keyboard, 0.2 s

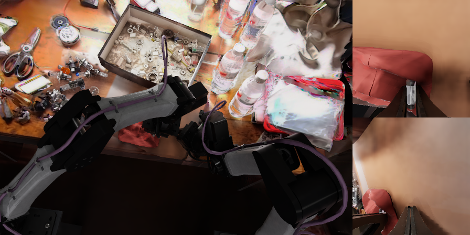R 104 841 294, -56 68 47, 59 73 -35, 0. L 36 827 295, -17 98 2, 97 17 -18, 9. Camera 850, 11 92 38, 99 -12 0

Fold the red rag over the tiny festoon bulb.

L> r1 x5
